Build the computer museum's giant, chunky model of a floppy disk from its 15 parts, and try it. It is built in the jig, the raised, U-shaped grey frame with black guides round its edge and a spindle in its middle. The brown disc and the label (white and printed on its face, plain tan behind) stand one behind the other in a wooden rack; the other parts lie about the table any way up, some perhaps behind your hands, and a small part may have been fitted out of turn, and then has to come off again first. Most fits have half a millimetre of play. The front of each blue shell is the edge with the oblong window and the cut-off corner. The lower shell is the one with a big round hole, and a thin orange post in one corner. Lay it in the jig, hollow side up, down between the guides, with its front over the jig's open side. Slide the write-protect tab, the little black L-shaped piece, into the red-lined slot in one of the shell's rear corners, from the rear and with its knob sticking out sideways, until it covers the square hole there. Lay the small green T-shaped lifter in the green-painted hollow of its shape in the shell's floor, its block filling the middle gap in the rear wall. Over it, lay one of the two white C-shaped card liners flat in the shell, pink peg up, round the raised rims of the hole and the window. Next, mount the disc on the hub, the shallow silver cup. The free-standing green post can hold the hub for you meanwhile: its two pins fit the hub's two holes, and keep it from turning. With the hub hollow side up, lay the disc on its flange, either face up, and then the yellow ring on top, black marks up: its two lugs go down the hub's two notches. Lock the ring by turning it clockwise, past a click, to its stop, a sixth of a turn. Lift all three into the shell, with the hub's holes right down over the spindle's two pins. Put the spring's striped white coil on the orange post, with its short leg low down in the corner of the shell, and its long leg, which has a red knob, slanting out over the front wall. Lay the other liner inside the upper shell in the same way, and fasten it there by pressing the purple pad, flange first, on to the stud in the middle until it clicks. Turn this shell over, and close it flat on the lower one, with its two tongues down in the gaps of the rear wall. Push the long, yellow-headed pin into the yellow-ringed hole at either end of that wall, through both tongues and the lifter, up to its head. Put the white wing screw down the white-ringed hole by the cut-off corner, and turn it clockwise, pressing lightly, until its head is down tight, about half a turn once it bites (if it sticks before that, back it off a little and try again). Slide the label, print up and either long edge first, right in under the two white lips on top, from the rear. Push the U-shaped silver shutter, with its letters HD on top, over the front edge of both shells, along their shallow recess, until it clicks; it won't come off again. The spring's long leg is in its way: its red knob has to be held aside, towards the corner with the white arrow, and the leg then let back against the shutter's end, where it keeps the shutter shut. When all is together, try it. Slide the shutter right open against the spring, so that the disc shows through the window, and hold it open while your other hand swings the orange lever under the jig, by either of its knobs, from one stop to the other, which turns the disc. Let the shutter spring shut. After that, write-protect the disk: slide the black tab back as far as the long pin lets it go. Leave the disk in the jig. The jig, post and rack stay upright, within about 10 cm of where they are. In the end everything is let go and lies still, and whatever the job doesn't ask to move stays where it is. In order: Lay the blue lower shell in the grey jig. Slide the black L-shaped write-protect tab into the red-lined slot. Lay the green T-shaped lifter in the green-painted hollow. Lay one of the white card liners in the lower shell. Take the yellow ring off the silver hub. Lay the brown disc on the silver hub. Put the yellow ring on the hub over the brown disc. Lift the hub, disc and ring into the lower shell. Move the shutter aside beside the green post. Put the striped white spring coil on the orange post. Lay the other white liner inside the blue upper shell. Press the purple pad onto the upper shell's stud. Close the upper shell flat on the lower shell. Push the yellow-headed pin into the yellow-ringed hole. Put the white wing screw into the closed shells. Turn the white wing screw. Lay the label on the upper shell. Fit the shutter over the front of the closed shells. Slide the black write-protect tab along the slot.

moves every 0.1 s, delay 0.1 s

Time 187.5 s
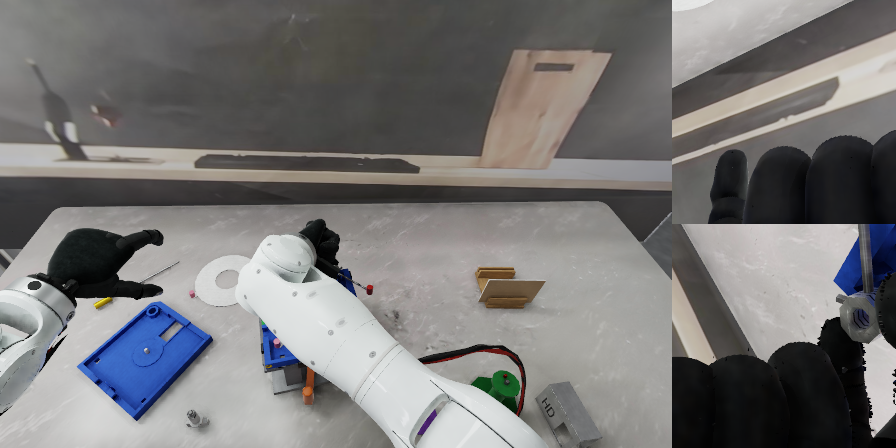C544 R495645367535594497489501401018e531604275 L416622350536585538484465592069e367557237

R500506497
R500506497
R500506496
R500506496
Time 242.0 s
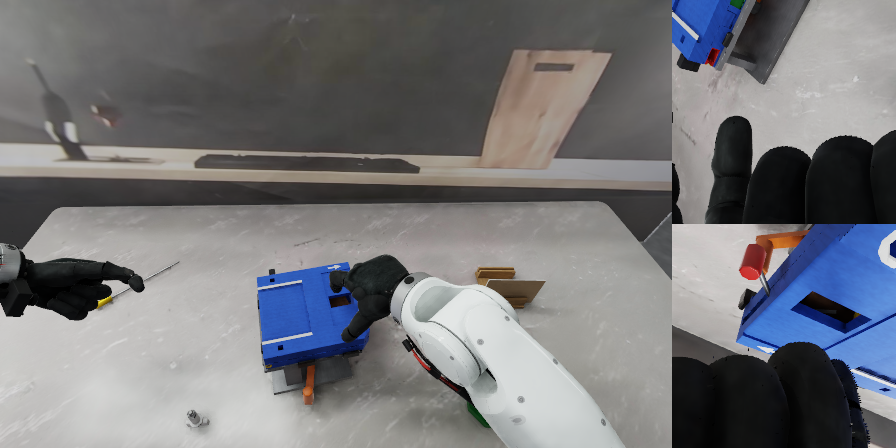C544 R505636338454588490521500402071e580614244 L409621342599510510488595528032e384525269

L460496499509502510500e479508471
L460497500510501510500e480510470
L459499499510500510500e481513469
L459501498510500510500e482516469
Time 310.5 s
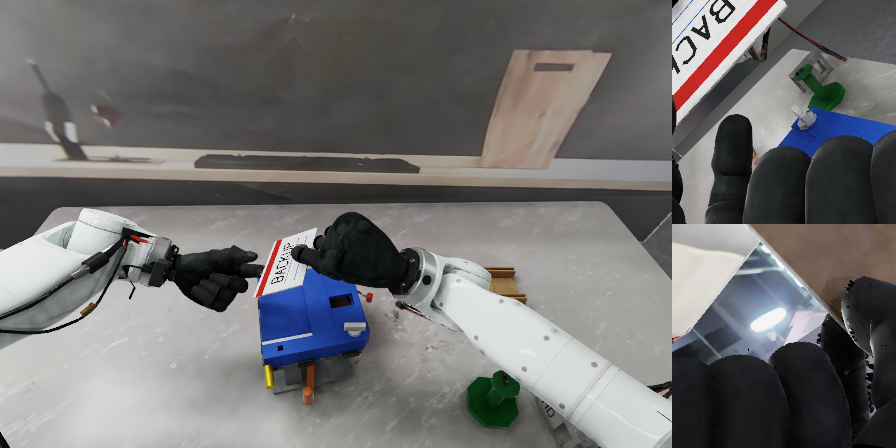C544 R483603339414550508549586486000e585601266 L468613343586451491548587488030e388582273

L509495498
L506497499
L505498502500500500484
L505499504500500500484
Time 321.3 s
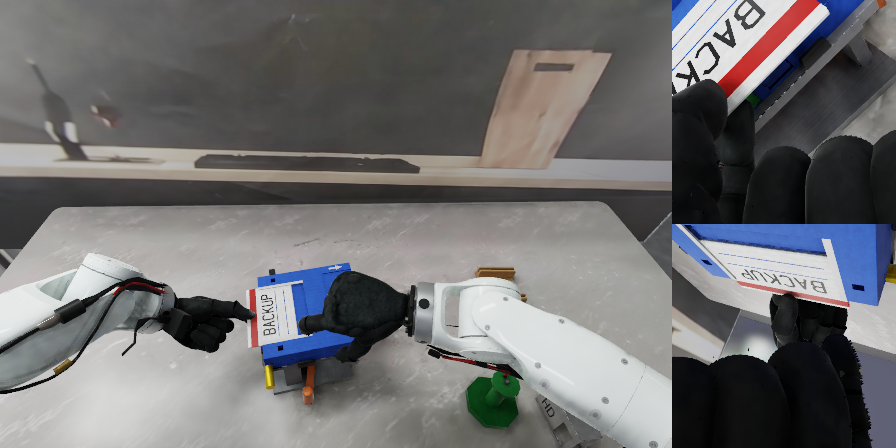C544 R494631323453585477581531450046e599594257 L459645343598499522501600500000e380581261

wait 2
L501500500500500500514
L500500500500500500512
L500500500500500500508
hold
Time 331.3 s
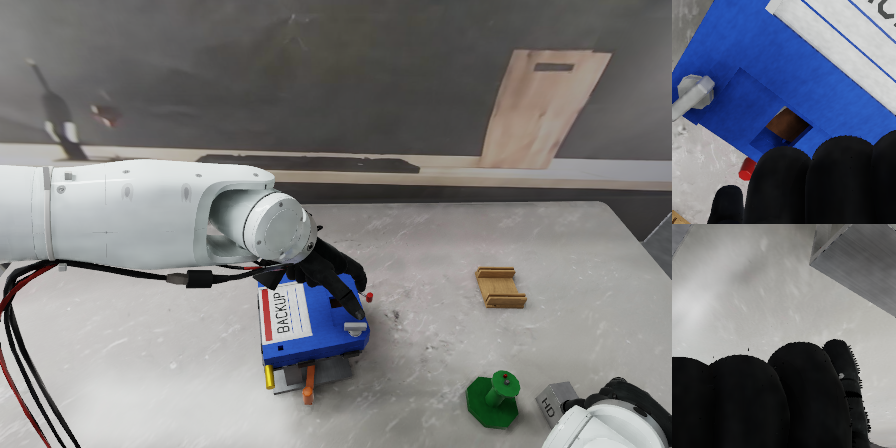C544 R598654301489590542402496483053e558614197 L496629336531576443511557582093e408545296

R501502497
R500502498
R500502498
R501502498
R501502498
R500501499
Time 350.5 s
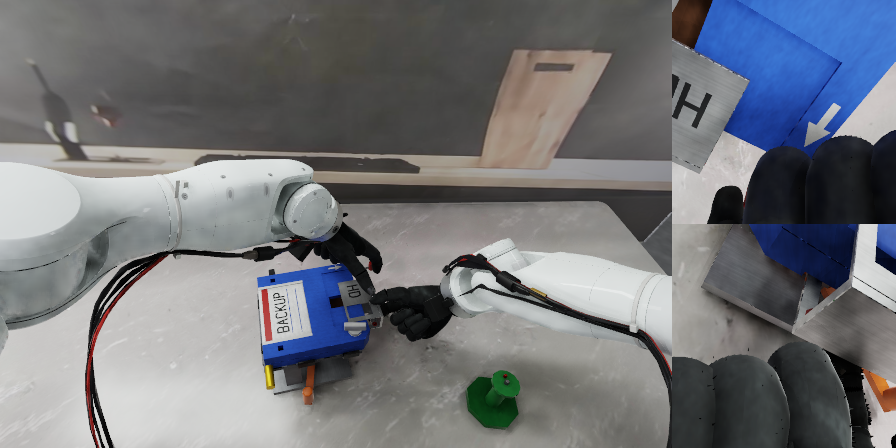C544 R514649347402497518503400502036e594568282 L505643358521579443521553582093e430556302

R492500498
R492500497
R493500497
R493500497
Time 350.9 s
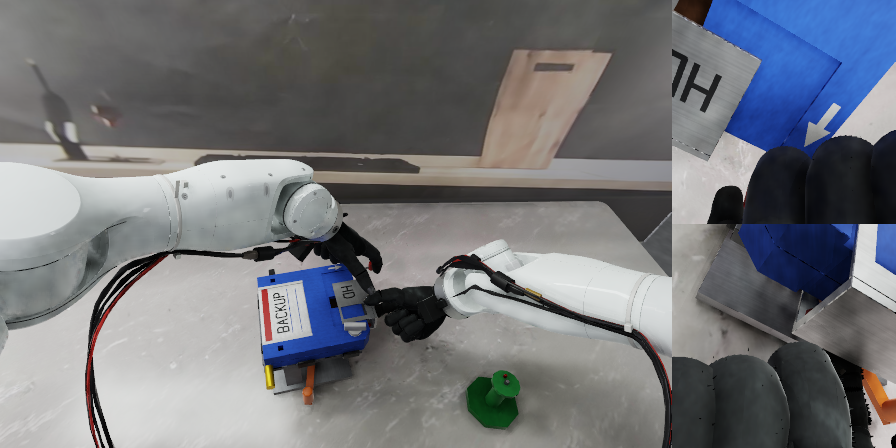C544 R512649346402497519503400502036e594569283 L505643358521579443521553582093e430556302

R493500498
R495500498
R498500499
hold
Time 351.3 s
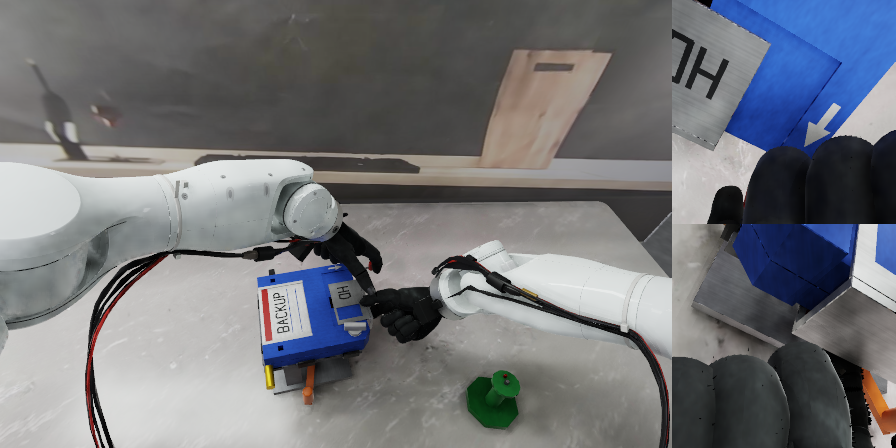C544 R510649346402497519503400502036e593569283 L505643358521579443521553582093e430556302

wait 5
R497500498
R495501498
R493501498
R492500497
R494500497
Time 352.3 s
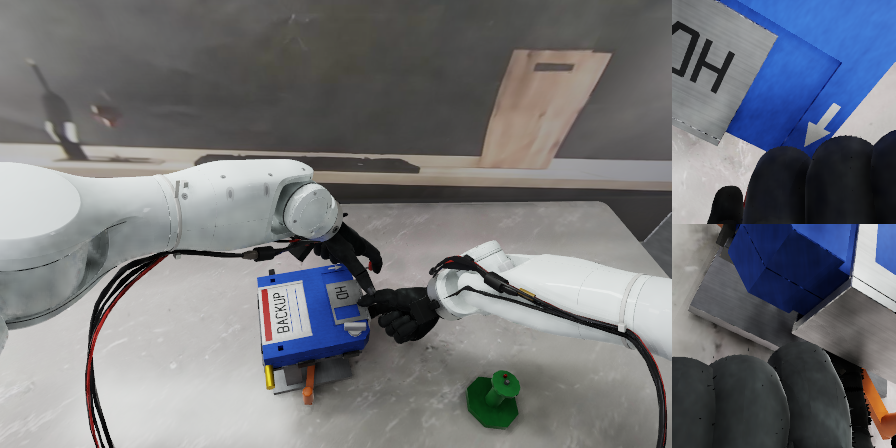C544 R508649345402497518503400502036e593569283 L505643358521579443521553582093e430556302

R498500499
R498500499
R498500499
R498500499
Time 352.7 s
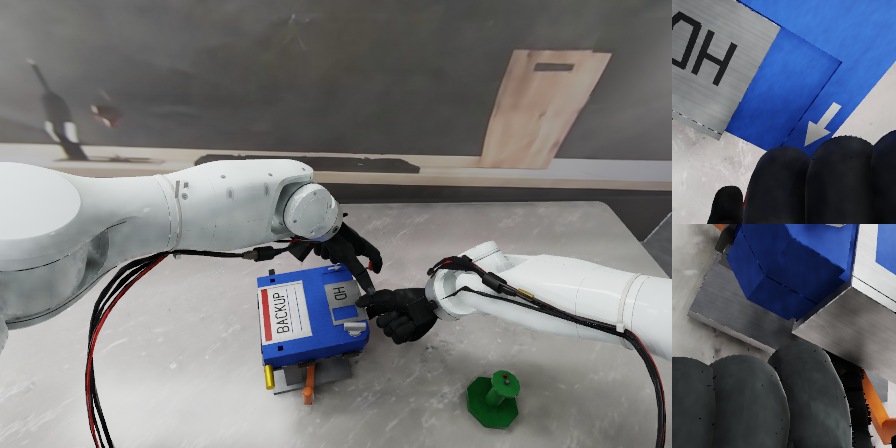C544 R508649345402497519503400502036e593569283 L505643358521579443521553582093e430556302

R498500499
R498500499
R498500499
R500500499
R501500498
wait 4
R502500500
R504500500
R503500501
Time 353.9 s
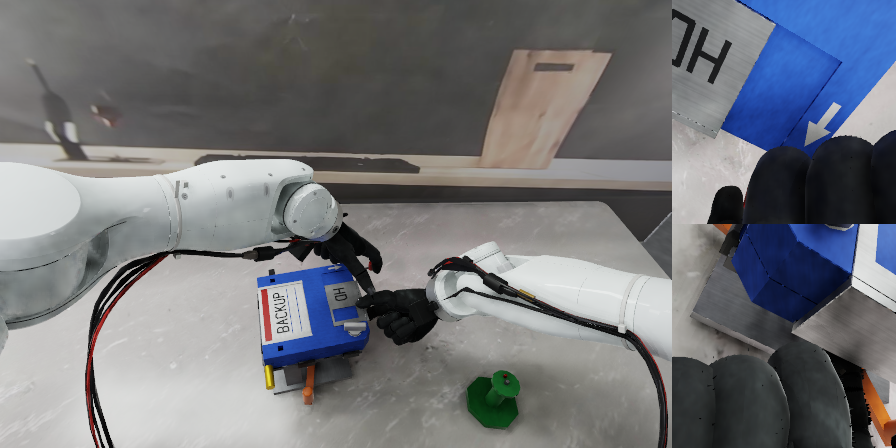C544 R508649345402497518504400502036e593569283 L505643358521579443521553582093e430556302

R502500501
R502500501
R502500501
R502500501
R502500501
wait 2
R500500501 L501500492
R498500501 L501500483501500501500
R498500501 L499500478
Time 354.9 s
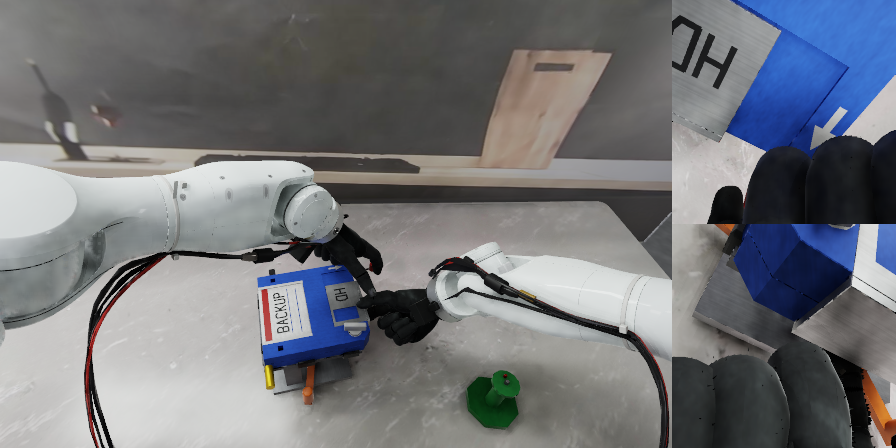C544 R508649345402497518504400502036e593569283 L505642355521580443521553582093e428555302

L498500478
L496500478
L495500478
L493500479
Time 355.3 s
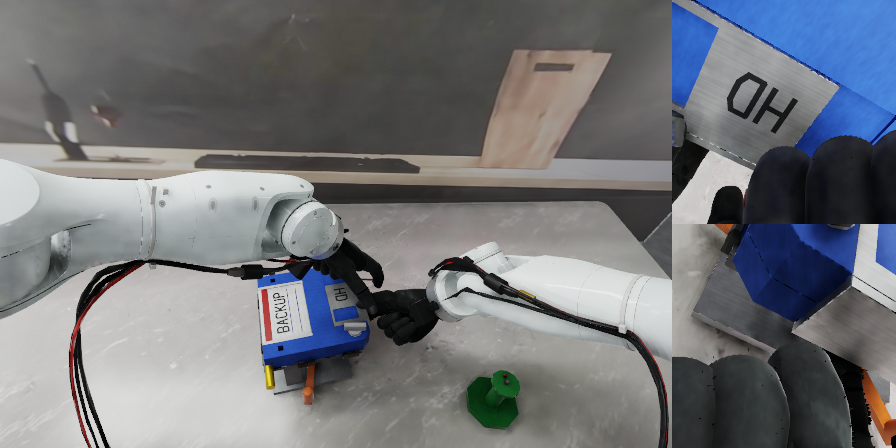C544 R508649345402497518503400502036e593569283 L504642346521580444521553582093e423553301

L492500480
L494491488e485498496
L497484496e490497497
L501481501
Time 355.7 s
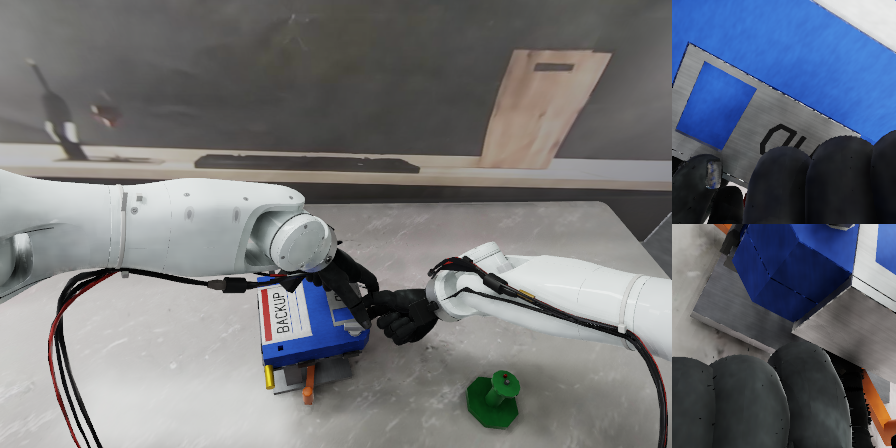C544 R508649345402497518503400502036e593569283 L501640342520580443521553582093e418551300

L501489501
L500491502
L500491501
L500490502
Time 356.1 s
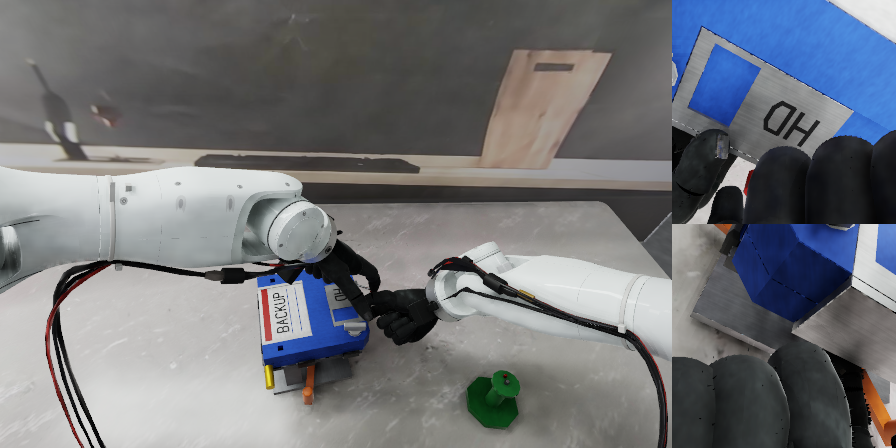C544 R508649345402497518503400502036e593569283 L501636342520580444521553582093e417550299

L500491502
L500492501
L500492501
L500492501
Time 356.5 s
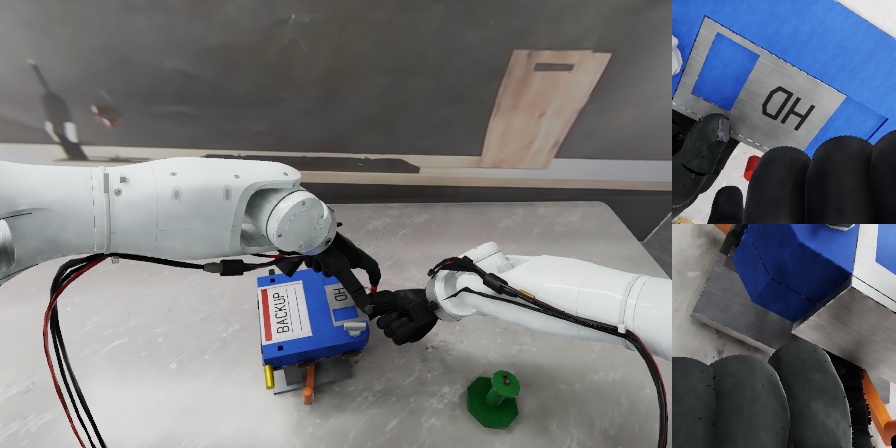C544 R508649345402497518503400502036e593569283 L501633343520580444521553582093e416548299

L500495501
L500497500
hold
hold
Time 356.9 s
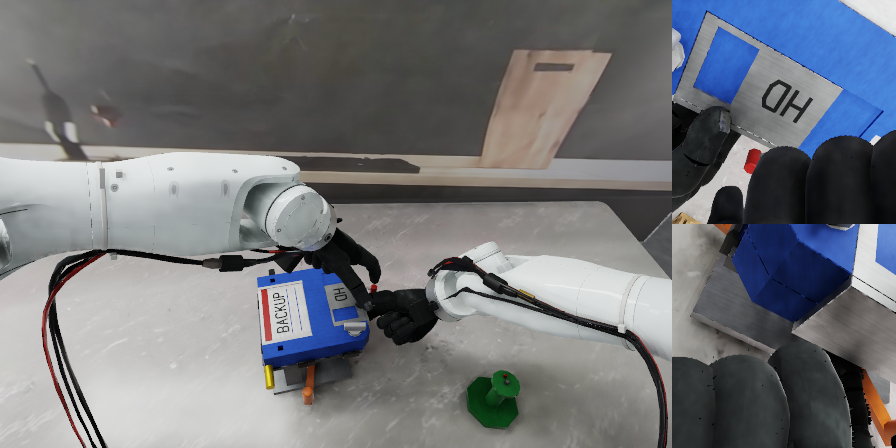C544 R508649345402497518503400502036e593569283 L501631343520580444521553582093e416547299

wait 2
L499490511510514501470
L498479522519527502470
L497477519523532503488
L496481510524532503500
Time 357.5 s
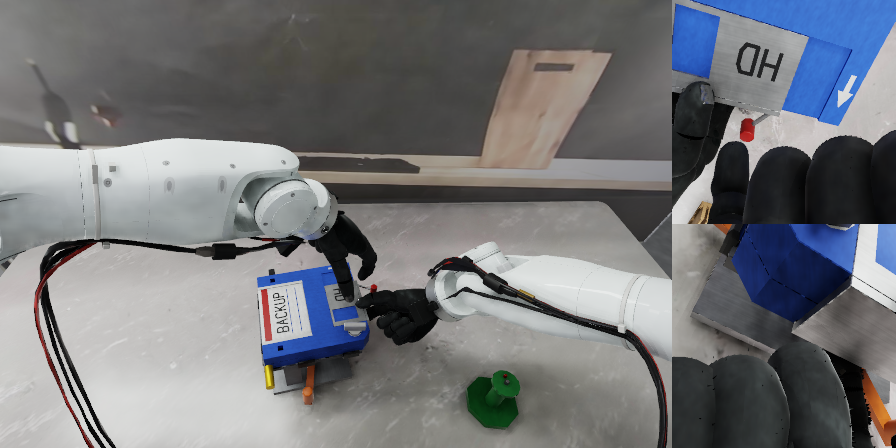C544 R508649345402497518503400502036e593569283 L501625350503591460546535582062e415543298

L494489497523532504500
L493493490523532504500e479493490
L493499480522533504500e475498489
L494502473521532503500
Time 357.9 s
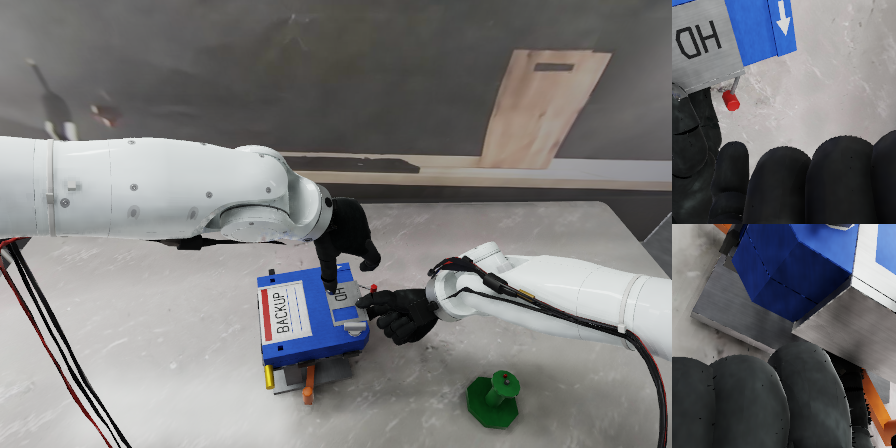C544 R508649345402497518503400502036e593569283 L499621348487599498579512559062e409538295

L493508466521533503500
L492512463521533503500
L491520458521532504500
L491524455521532504500
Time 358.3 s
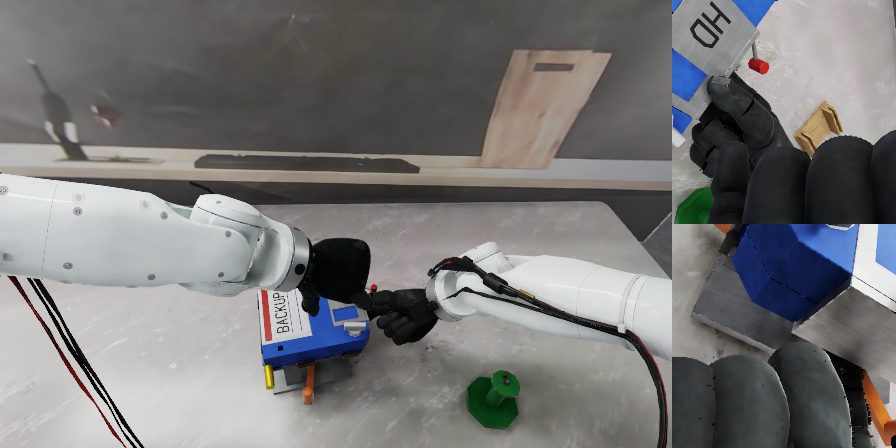C544 R508649345402497518503400502036e593569283 L496624335490592538598503518062e400538290

L491530452520532504500e484512491
L491534452520532504500e487515494
L491542450520531503500
L491547450520532504500
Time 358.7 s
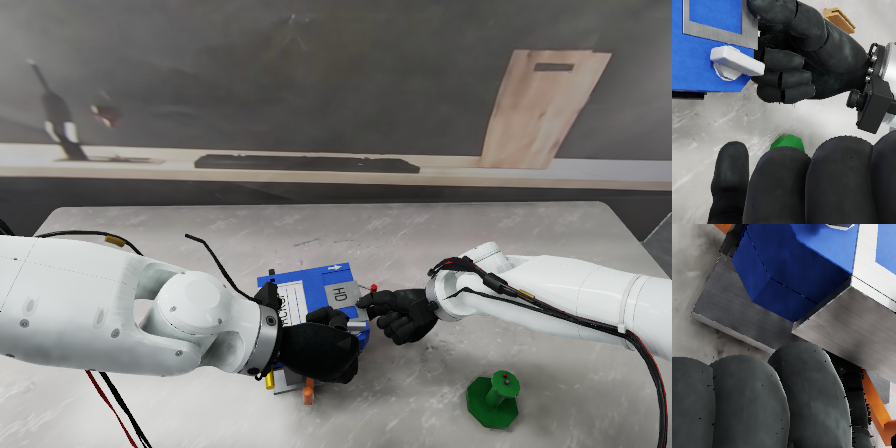C544 R508649345402497518503400502036e593569283 L494635318512573567596510472062e396542288

L490554454518530505500
L491556460518528504500
L491549485509515503500
L491541506500503502500
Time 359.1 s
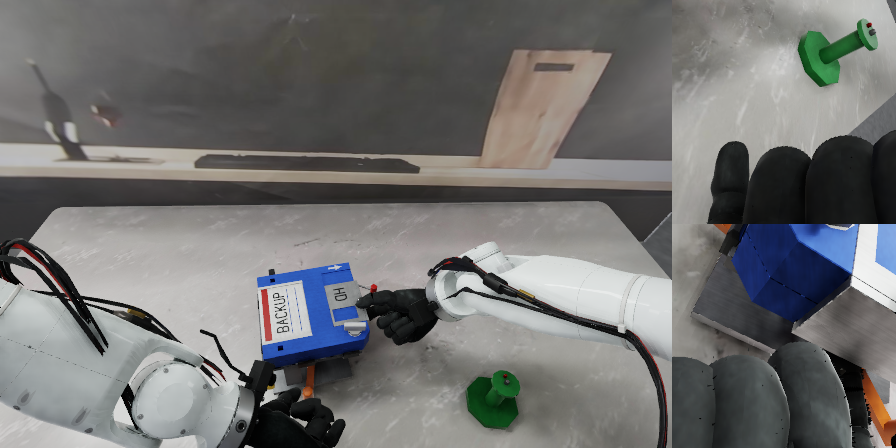C544 R508649345402497518503400502036e593569283 L491655304535557574579524444062e399550291

L496521512e502516501
L498508504e498508499
hold
hold
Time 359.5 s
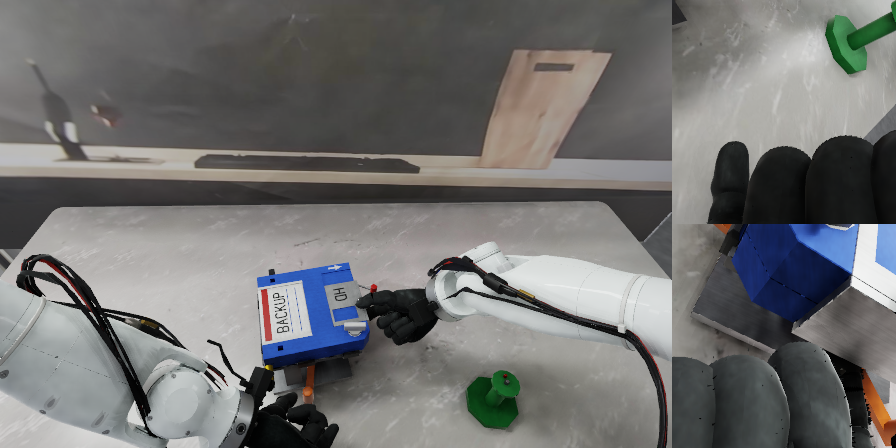C544 R508649345402497518503400502036e593569283 L490660308535557575579524444062e401555292

hold
R499500505 L500503501
R498500510 L500505503
R498500511 L500506503
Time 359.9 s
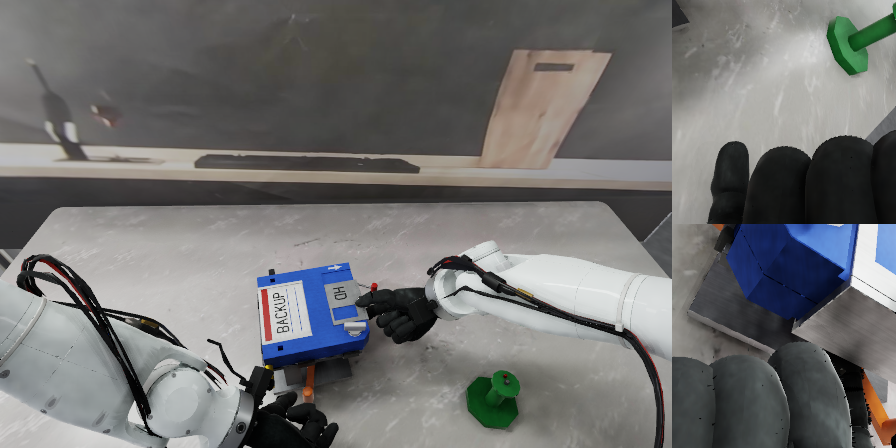C544 R508649347402497518504400502036e592570284 L490661309535557575580524445062e401555292

R499500510 L500505503
R499500509 L500504502
R499500508 L500504502
R499500508 L500504502
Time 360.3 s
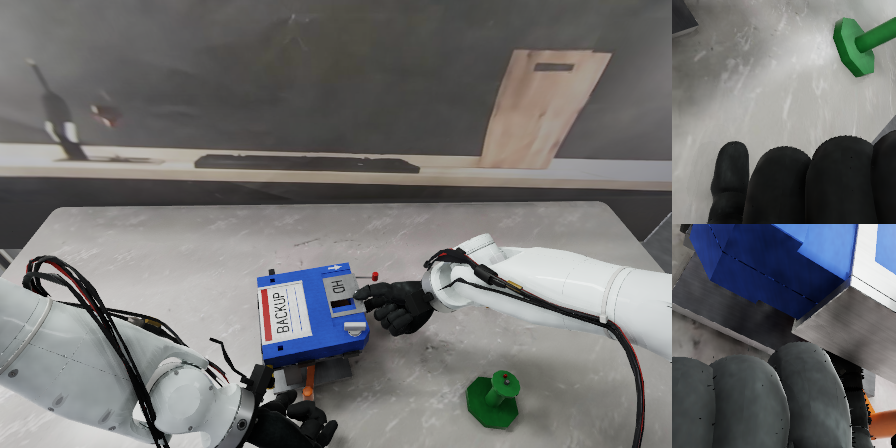C544 R507649350402497518504400502035e589570286 L489662310535557575579524444062e402556293

R499500508 L500504502
R500500507 L501503501
R500500504 L501502500
hold
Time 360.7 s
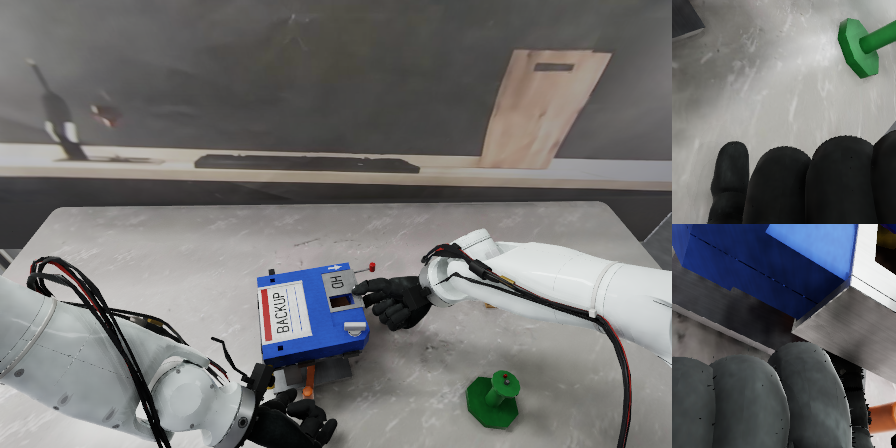C544 R507649352402497518504400502035e587570287 L489663311535557575579524444062e402557293

hold
hold
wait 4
L510500499
L520500499
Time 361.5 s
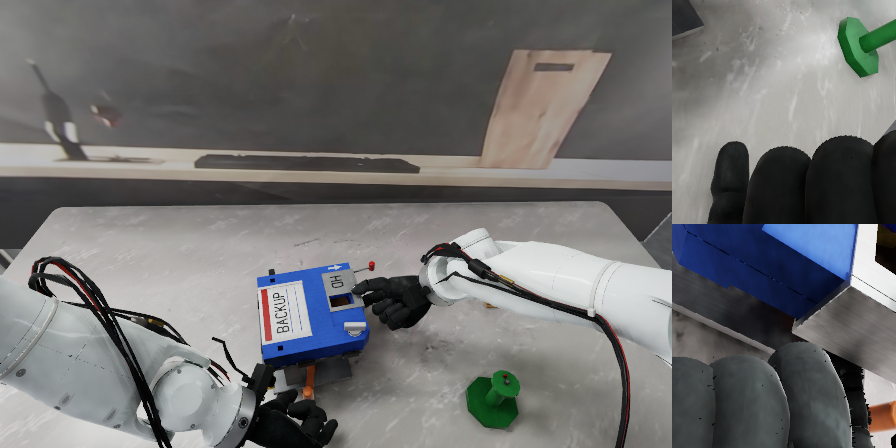C544 R507649352402497518504400502035e587570287 L490664310535557574579524444062e404558294

L526499499
L526499501
L525499503
L525499504
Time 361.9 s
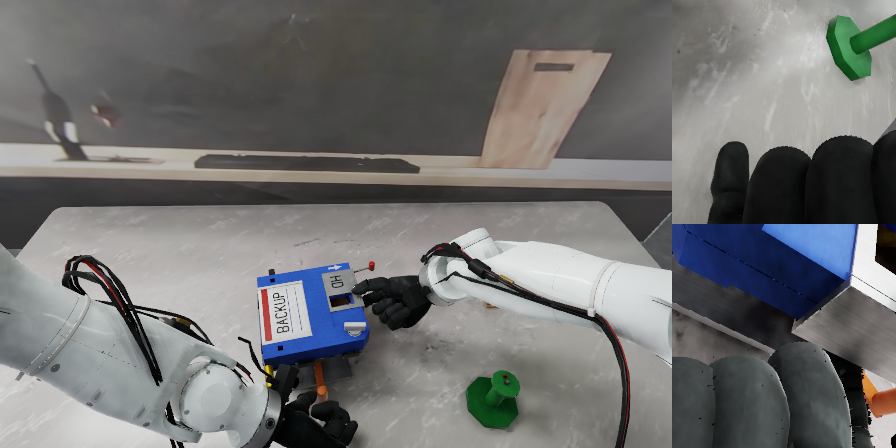C544 R507649352402497518504400502035e587570287 L501664310535557574579524444062e410560296

L525500506
L525500507
L524499509
L523499511
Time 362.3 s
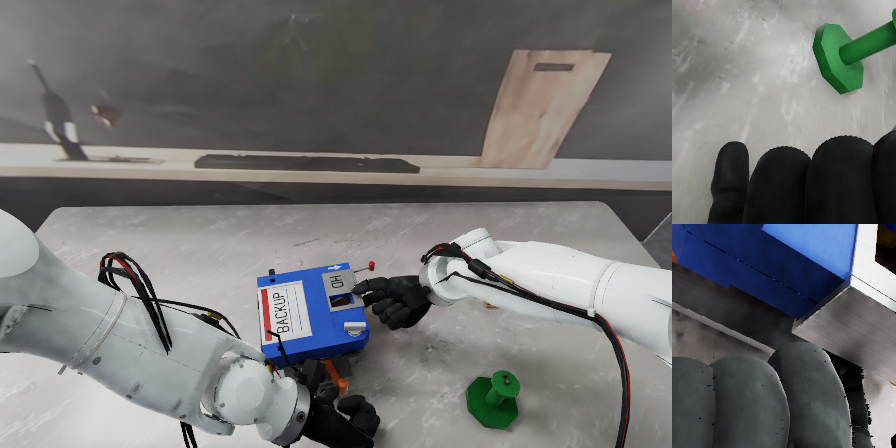C544 R507649352402497518504400502035e587570287 L510664313535557574579524444062e416562298

L521499513e511508502
L517500512e509508501
L512500510
L509500508
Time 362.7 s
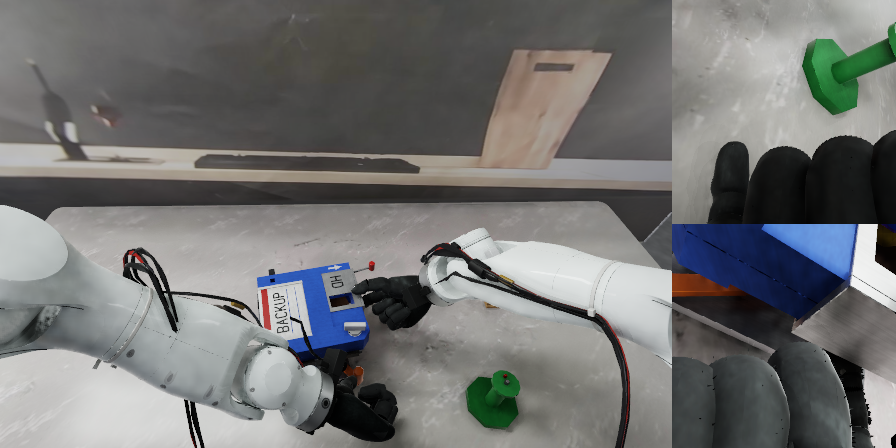C544 R507649352402497518503400502035e587570287 L517664317535557574579524444062e420564299

L508500508
L507499507
L504499504
L504500504
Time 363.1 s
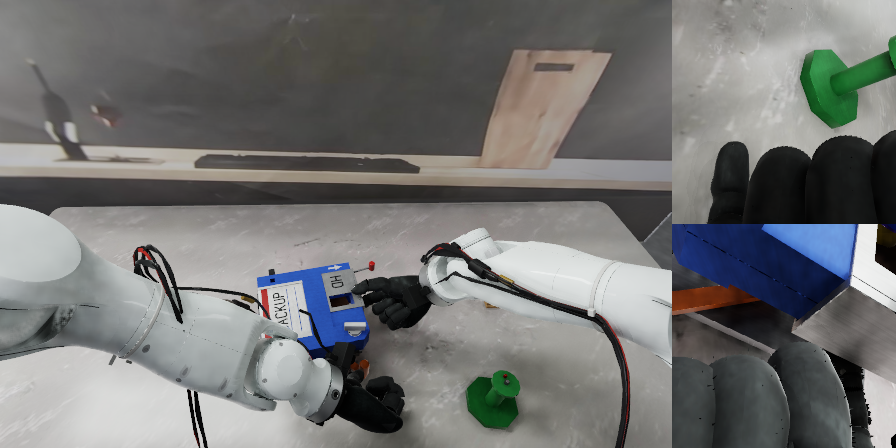C544 R507649352402497518503400502035e587570287 L520663320535557574579524444062e423565300

L504500505
L505500506
L506500506
L504500503
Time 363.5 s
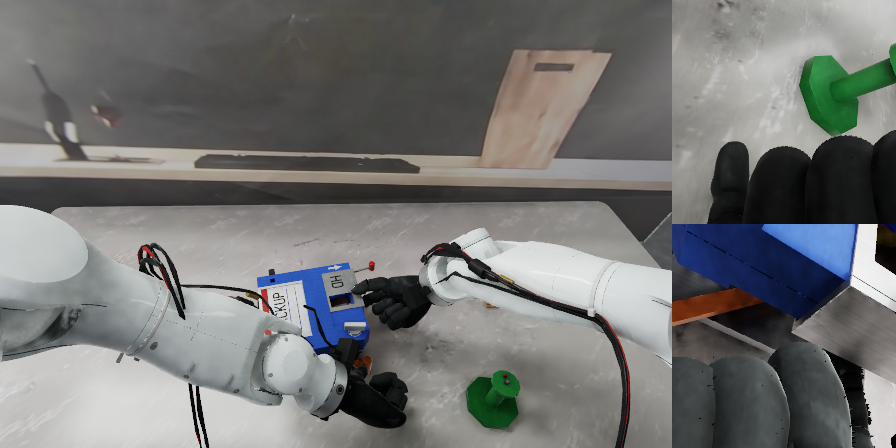C544 R507649352402497518503400502035e587570287 L521664321535557574579524444062e424565300

L501499501
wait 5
L501499503
L501500504
L501500503
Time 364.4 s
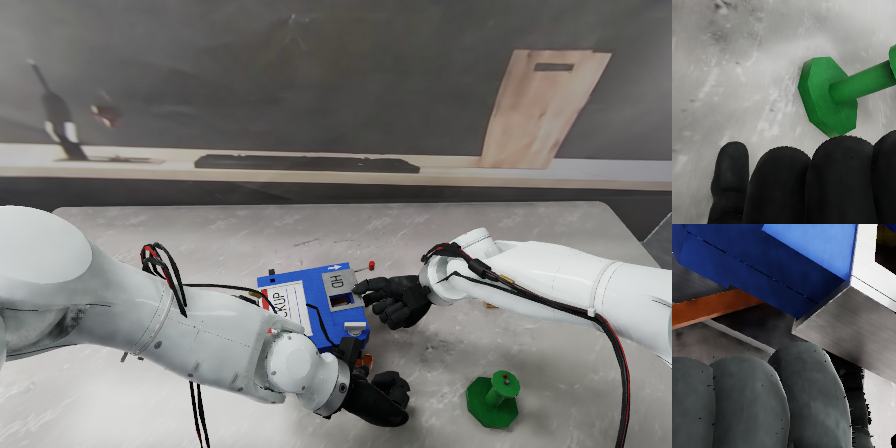C544 R507649353402497518503400502035e587570287 L522664322535557574579524444063e425566300

L501500503
L501500502
L500500502
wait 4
L497500497500504500500
L493500493500508500500
R500500499500500501514 L492496488500506501500
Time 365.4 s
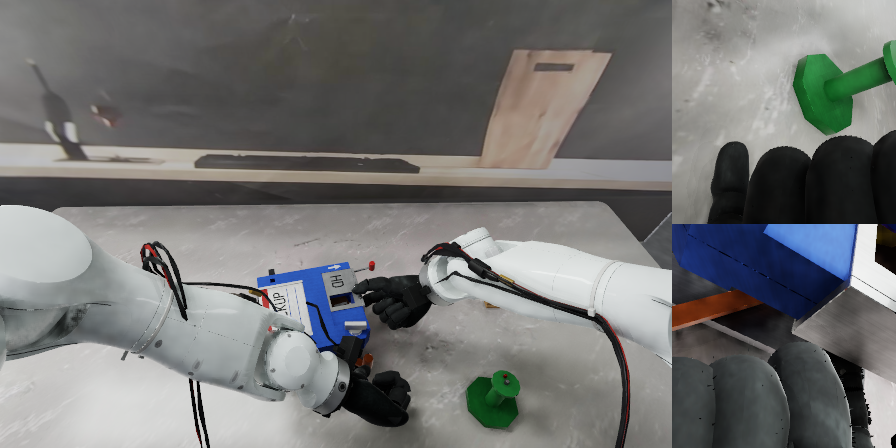C544 R507649353402497518503400502035e587570287 L522663320540557572576523439063e424565300

R500500499500500501508 L492493485500504501500
R500499497499500500518 L496488481
R501500494499500500515 L496486482
R501499494500500500508 L496481483
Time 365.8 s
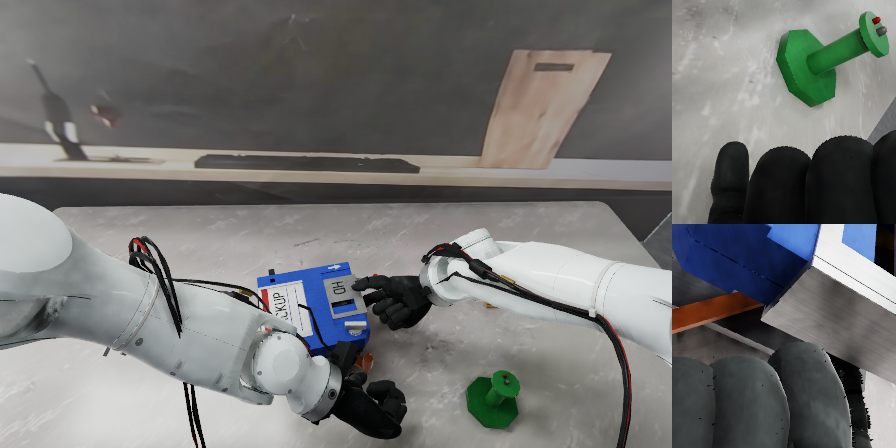C544 R507649352402497518504400503052e588570287 L520659314542557571574524437063e421560300

R501499495 L495478485
R500499497 L494475488
L494474490
R512500503 L495473491
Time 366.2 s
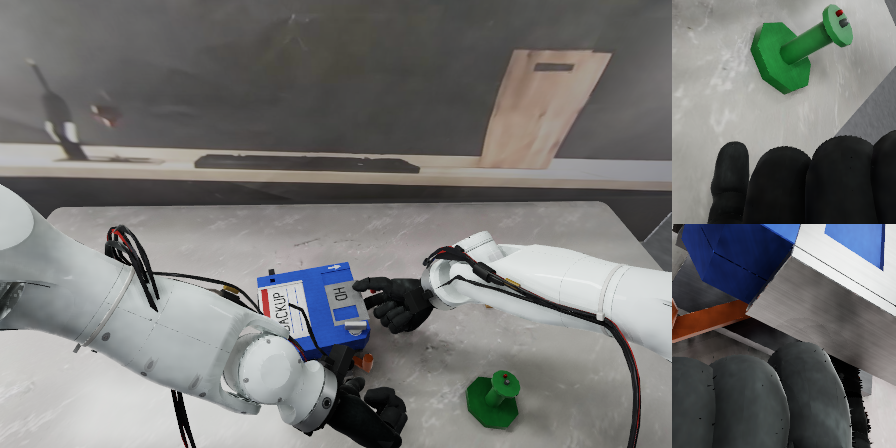C544 R507649350402497518504400502053e589570286 L518649309542557571574524437063e416554299

R523500505 L495473491
R533500507 L497483494e488493495
R534498505 L498494498e493500497
R535495500
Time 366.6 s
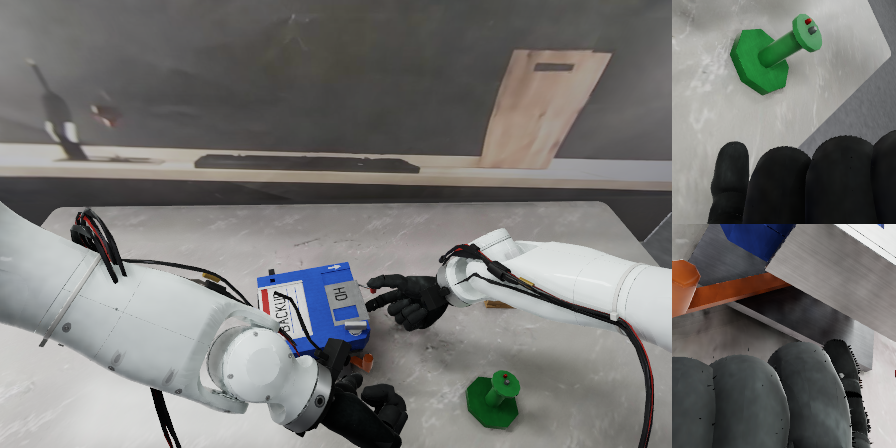C544 R517648352402496518504400502053e592568284 L516642307542557571574524437063e412550298

R532493496 L500501498
R526492494 L500501498
R513495495
R511496496
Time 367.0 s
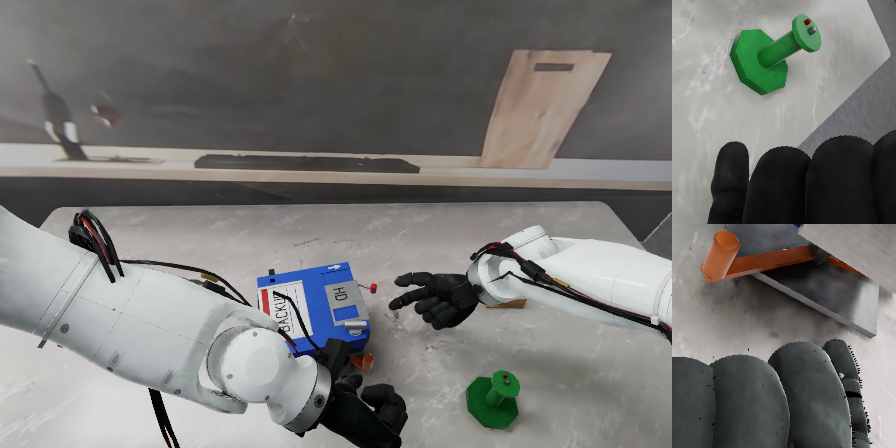C544 R528645351402497519504400502053e597565280 L516642307542557571574524437063e412550298

R512496495
R514497497
R510497497
R508498497
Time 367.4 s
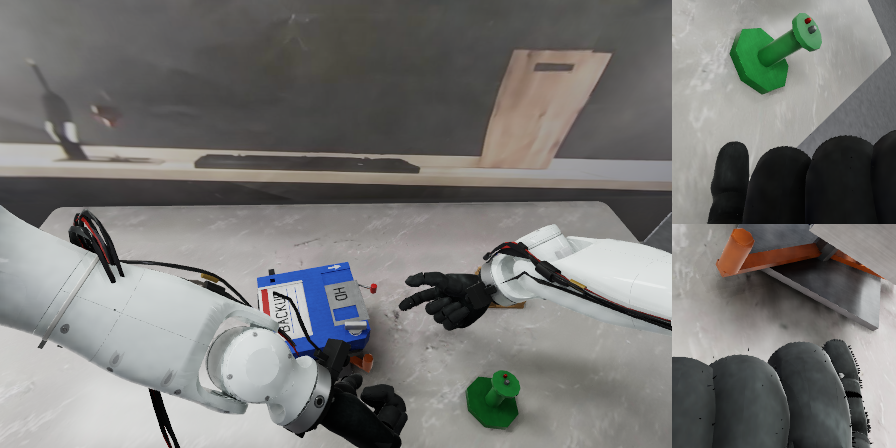C544 R532644349402497519504400502053e599564279 L516642307542557571574524437063e412550298

R507498497
R507498497
R507498497
R507498497
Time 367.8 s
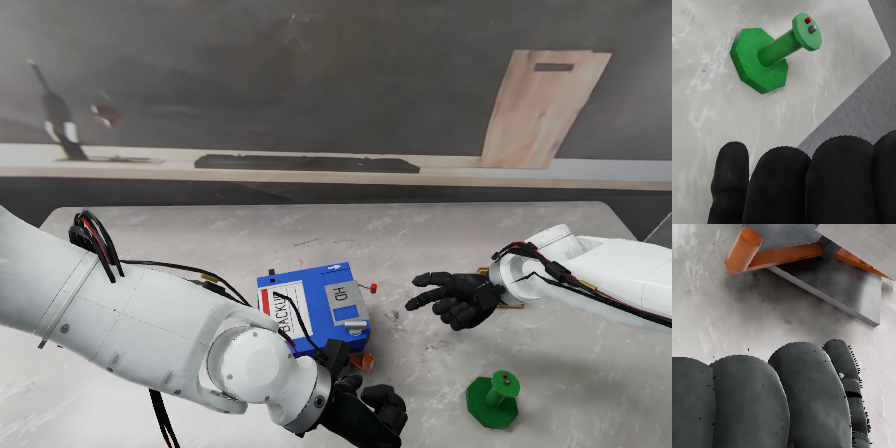C544 R535643349402497519504400502053e601563277 L516642307542557571574524437063e412550298

R504499498
hold
hold
hold
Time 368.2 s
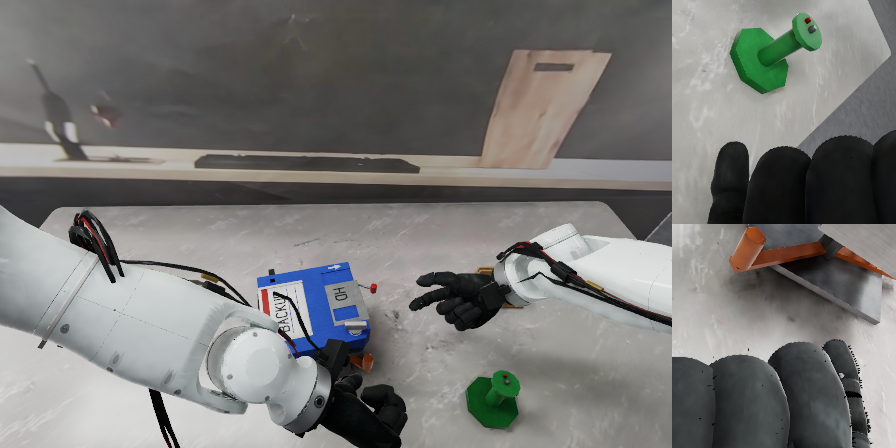C544 R536642348402497519504400502053e601563277 L516642307542557571574524437063e410551297

L491493502493486497500
L482486503486473494500
L477482504483468491500
L476482505483468490500
L474485509484468491500
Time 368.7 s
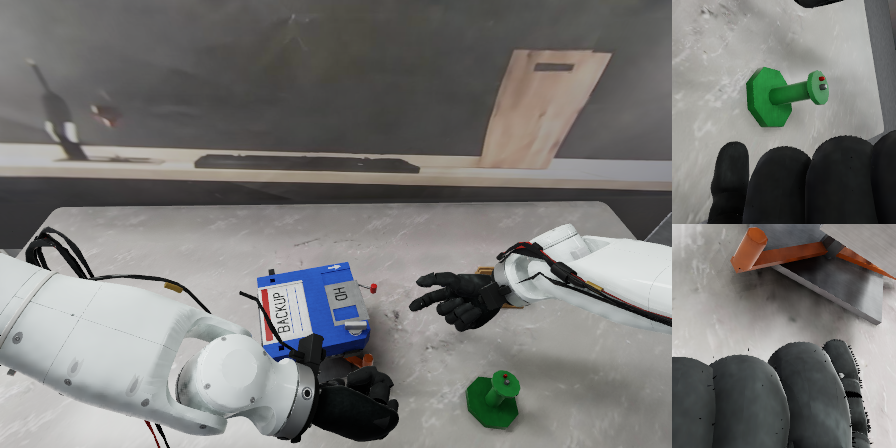C544 R536642348402497518504400502053e601563277 L509638309521569570594507465063e401553292

L473486511485468491500
L472487514485468491500e471515475
L471488515485468491500e474514475
L469490518485468491500
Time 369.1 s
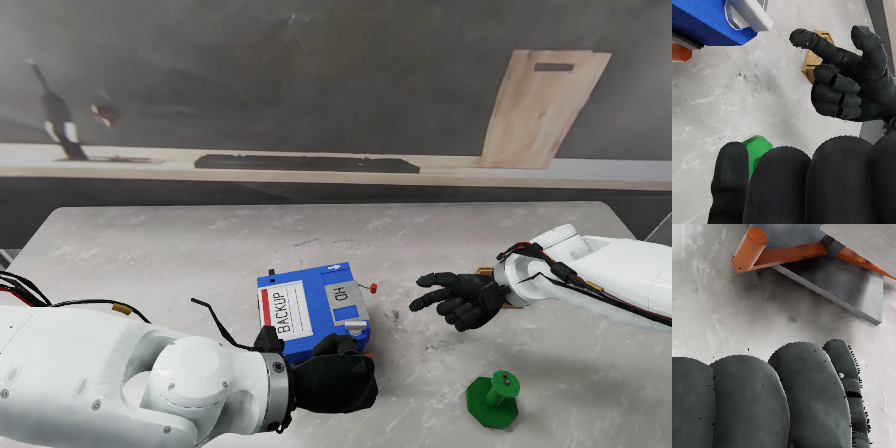C544 R536642348402497518504400502053e601563277 L495633314497584554598492518063e388557282

L469491519485468490500
L468492522486467491500
L467493522486467491500
L467494524485468491481
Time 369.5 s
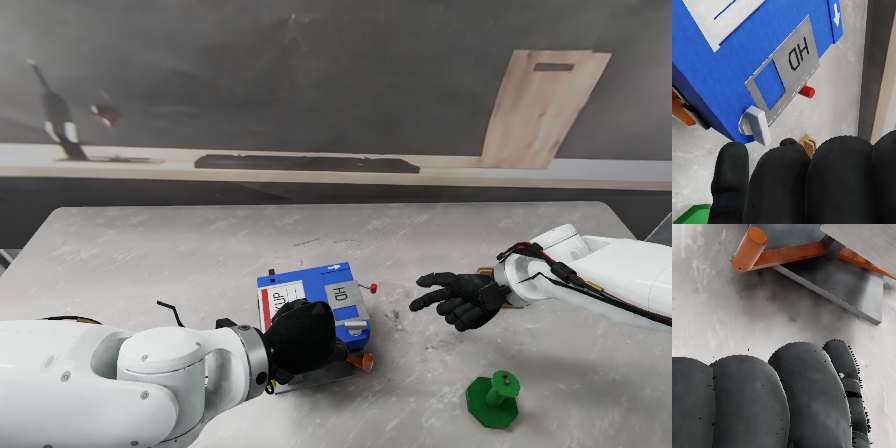C544 R536642348402497518504400502053e601563277 L482630322489595529577490563063e382560276

L467495525485468491481
L467496528486467491492e494507491
L467497528485467490500e496508492
L468499528484468489500
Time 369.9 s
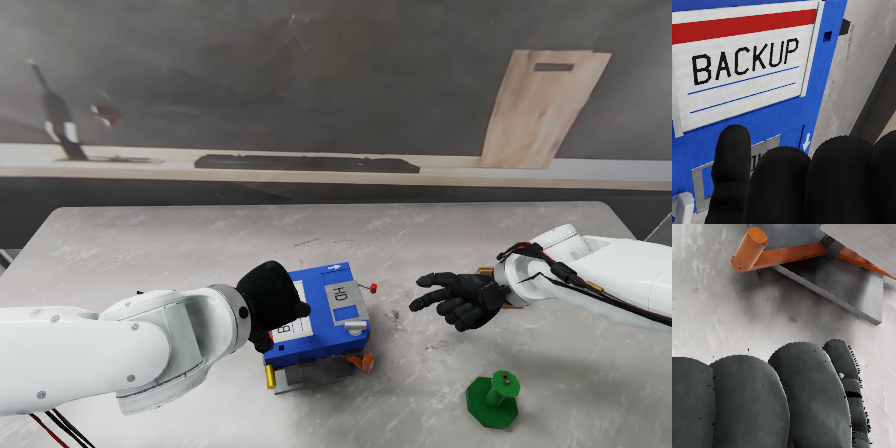C544 R536642348402497518504400502053e601563277 L470630330495600501540501592045e380561272

L468499530485468490500
L469501530484468490500
L471502530483469489500
L473503530483469488500
